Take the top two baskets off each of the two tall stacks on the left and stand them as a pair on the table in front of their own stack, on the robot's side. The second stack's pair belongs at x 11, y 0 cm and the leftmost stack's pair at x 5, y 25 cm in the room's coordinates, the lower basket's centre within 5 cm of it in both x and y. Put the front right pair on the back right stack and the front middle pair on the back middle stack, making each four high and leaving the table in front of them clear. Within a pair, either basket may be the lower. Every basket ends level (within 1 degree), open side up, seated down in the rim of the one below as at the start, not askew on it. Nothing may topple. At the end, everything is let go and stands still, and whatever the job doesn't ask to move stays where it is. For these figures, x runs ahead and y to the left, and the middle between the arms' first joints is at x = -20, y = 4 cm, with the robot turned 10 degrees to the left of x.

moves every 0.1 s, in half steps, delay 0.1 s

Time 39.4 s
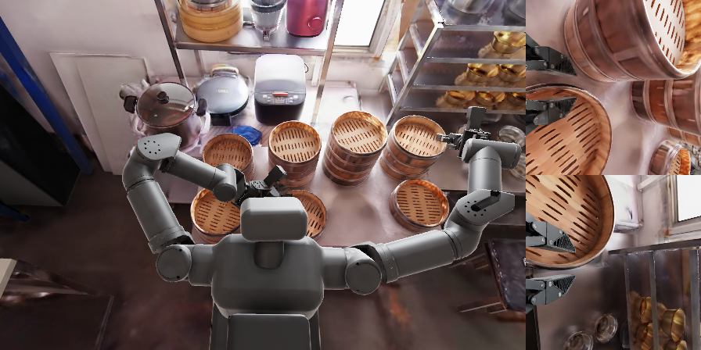C560 R675741440511571570599499485036e624683324 L519769393560570539556498417035e409678369

R500440470 L503362516
R501462450 L503364522506498498500
R499476442 L503376522e482444463
R498488430 L500396530504498500500e486458471
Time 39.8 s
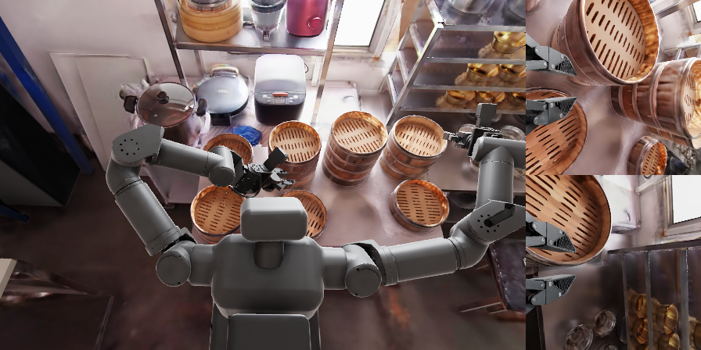C560 R675734431511571570599499485036e626685315 L519745396559570539557499418035e405665362

R498494422 L498406546504496498500
R500510416 L495440566502494500500
R498522416 L490470581502492500500
R498542418 L487490593502488500500
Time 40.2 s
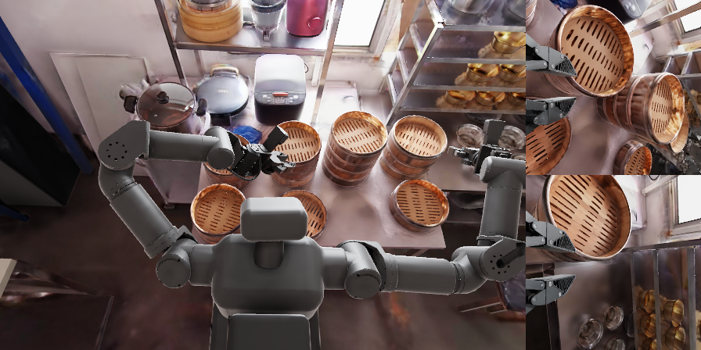C560 R676737413511571570599499485036e629697299 L518733408558569543560499420035e405660359

R496556424 L485498601500488500500
R498572420 L482502615500486502500
R499582414 L479502629500484502500
R502578420 L480502623500486500500
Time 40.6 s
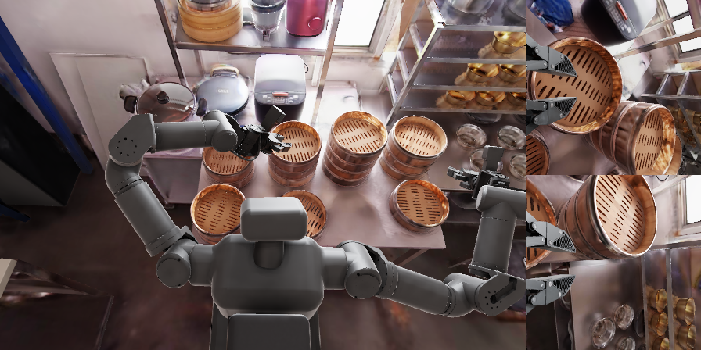C560 R675749398511569571599499486036e626710285 L515732430554569548567500426035e411660363

R500570428 L482502617500486500500
R499554444 L485502595500488502500
R499544452 L488502577500490502500
R500528468 L493502550e521514515
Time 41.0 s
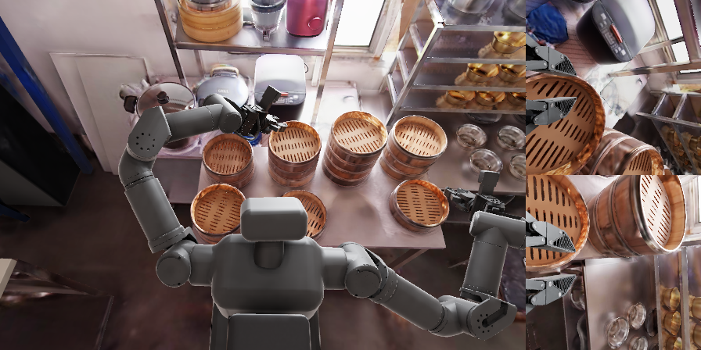C560 R675761386511570571599500486036e622717275 L511732450549569552573500432035e417662367

R501520478 L496502532e513514511
R502508492 L503500512
R500504496 L506496502
L506498498
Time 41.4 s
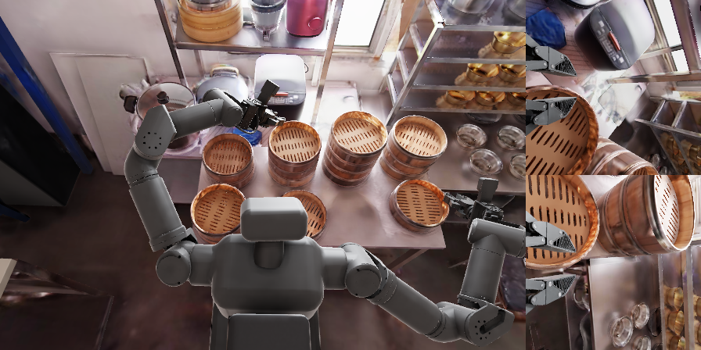C560 R675763384511570571599500485036e620718272 L510733455548570553574500433035e420664368

L506498498
L504498498
L504496498
L504496498
L504498498
L506498498
L506496498
L504496498
L504496498
L504498498
R500516498 L504514496
R500532498 L502530494
R500560496 L500558494
R500574496 L498574496
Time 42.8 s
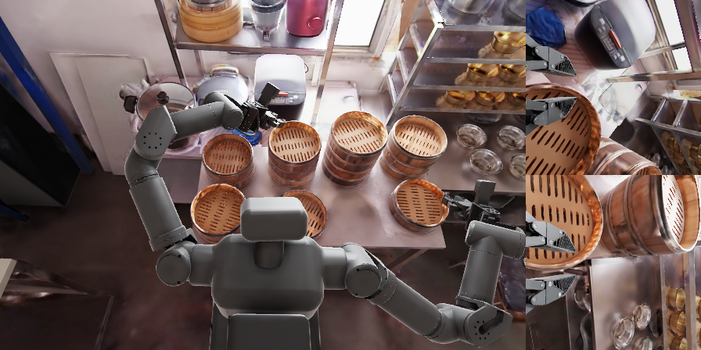C560 R675769384511569571599499486036e619719271 L511738454549569553574500432035e419666369

R498564496 L498566494
R500542498 L498544494
R502516502502500502464 L500518498500498500465
R502506500502500502464 L500506498500498500465
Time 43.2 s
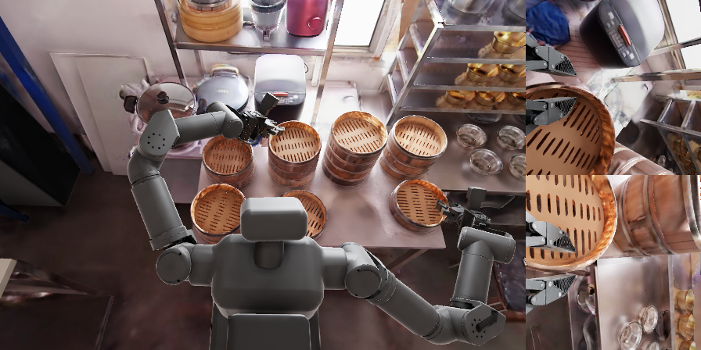C560 R675778383511570571599500486027e618722271 L510748454548570553574500433026e419670371

R500500500500500500474 L502500498500500498475
R500500500500500500487 L502500500500500498488
R500500500500500500487 L502500500500500500488
R500500500500500500487 L502500498500500500488
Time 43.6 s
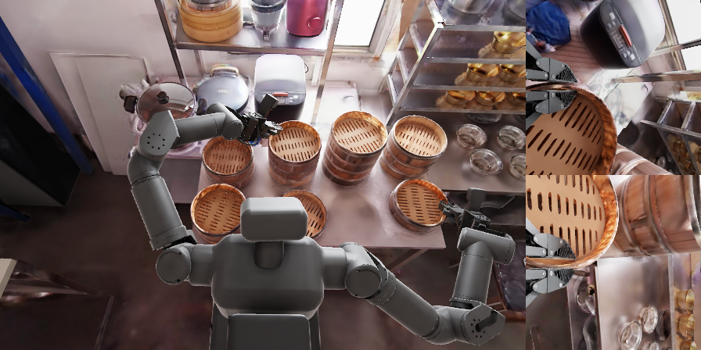C560 R675778383511569571599500486014e618722271 L510748454548569554574500433013e418671371

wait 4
R500490500 L502492500
R500480500 L502484500
R502456502 L502466500
R500436506 L504450502
R500400508 L509448485502504498490
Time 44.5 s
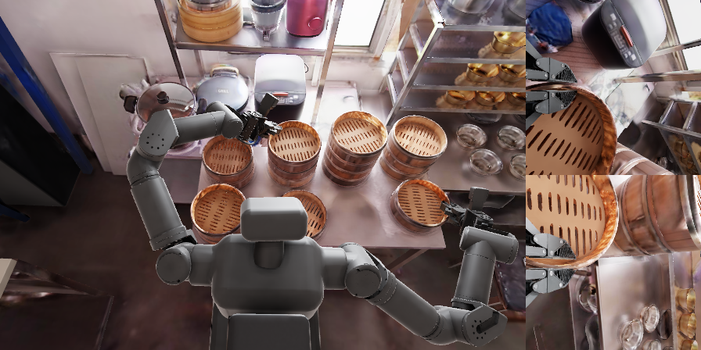C560 R675773382511570570599500485014e619719271 L510744453548570553574500433013e418669370

R500376508 L510456467502506498490
R503354510 L511472451500506498490
R501350510 L511480447500506496490
R501360510e520464529 L513488437500508496490
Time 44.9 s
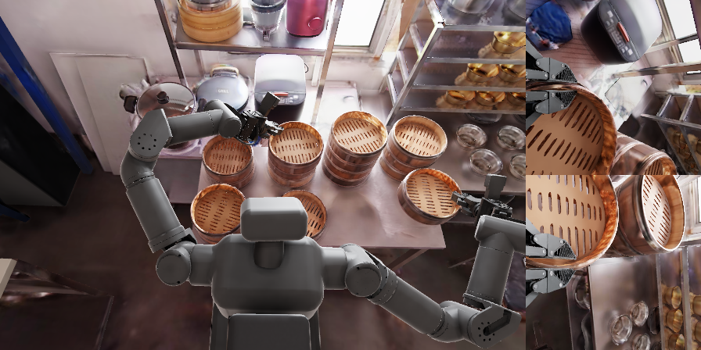C560 R675749382510571570599500485014e622713273 L511740444550570550571499430013e414666367

R499374510e520464531 L514490429500508496490
R499390522 L519490409498512496490
R502404532 L520490395498514496490
R501436554502500502490 L520490391500514496490
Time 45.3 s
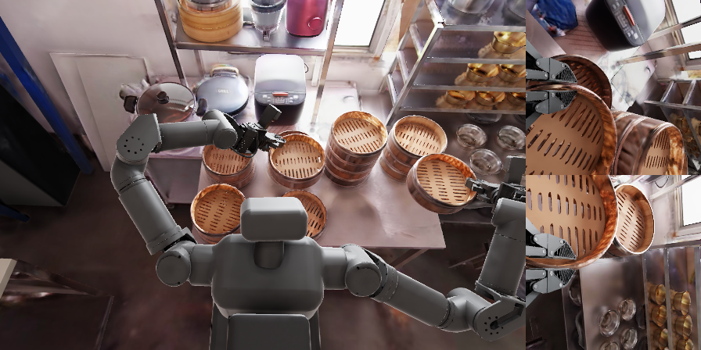C560 R675728385510570570599500485014e626705280 L513740426555570545566497425013e408666364

R502458572 L520492393500514496490e465510484
R499482594502498504490 L517494405500512496490e471512487
R500492610 L516496417498510496490
R501500624502498504490 L514506429498508496490
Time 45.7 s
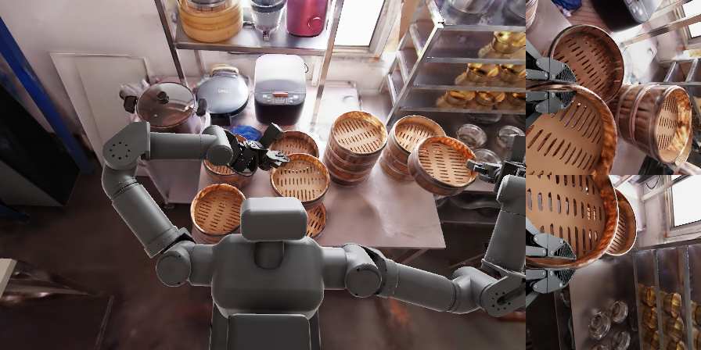C560 R676724402509570571599502485014e628696294 L516741407559570540559495420013e402667361

R501500634 L515516437500508496490
R505502628500500502490 L510538453500506498490
R504506620498500502490 L506556466
R505508596 L503560480498502500490
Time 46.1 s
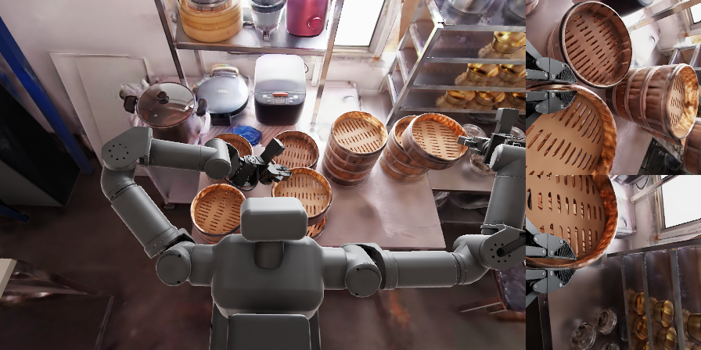C560 R677724428507569572599505486014e627685313 L518747397562569538557495418013e401671362

R502508578498500502490 L503556482
R501506552 L504538492
R500502536 L504526494
R499500518 L504508498
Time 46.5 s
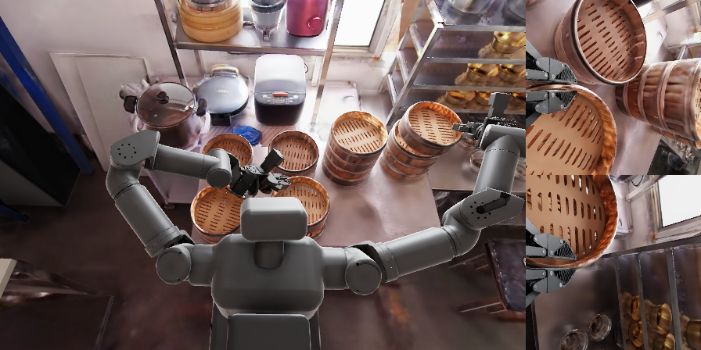C560 R677726439507570571599506486014e622680328 L518756395562569537556494417013e402676364

R496496508
R496494504 L502496502
R496494504 L502496502
R496494504 L502496502
R496494504 L502496502
R496494504 L502496504
R496494504 L502496504
R496494504
R498494504
